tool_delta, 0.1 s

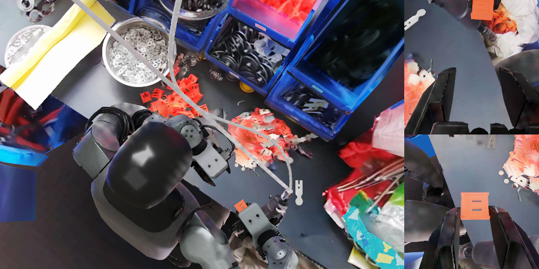R 101 1218 2, -41 70 59, 82 1 57, 25. L 42 1214 83, 48 65 -59, -77 0 -63, 42. Camera 1324, 0 99 15, 100 0 0

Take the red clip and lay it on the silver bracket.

R479508473496501503493 L491503478500502498501
